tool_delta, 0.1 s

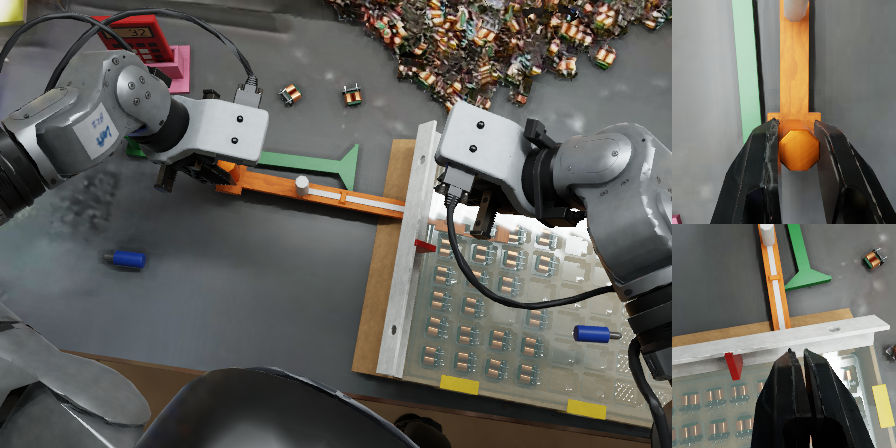R 100 608 180, -59 79 18, 32 2 95, 3. L -105 674 215, 43 90 -9, -19 -1 -98, 18. Camera 724, 0 97 23, 100 0 0

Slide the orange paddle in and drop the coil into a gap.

R520497511501504499499 L502498499500501501482
